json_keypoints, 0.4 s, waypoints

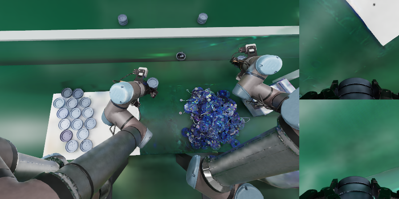R 641 -533 63, 52 -31 -80, 51 86 0, 63. L 508 12 62, 42 -40 -81, 68 73 0, 62. Camera 233 38 723, 28 -2 -96, -3 -100 1
{"right": {"points": [578.2, -496.2, 158.5, 619.4, -568.7, 62.8, 661.7, -497.5, 62.9]}, "left": {"points": [457.2, 58.9, 160.2, 536.3, 41.7, 62.5, 480.0, -18.6, 62.4]}}

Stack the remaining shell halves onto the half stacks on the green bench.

{"right": {"points": [577.8, -496.8, 158.6, 619.8, -568.0, 62.9, 660.5, -499.5, 62.9]}, "left": {"points": [457.2, 59.0, 160.2, 535.4, 40.9, 62.5, 480.8, -17.7, 62.4]}}
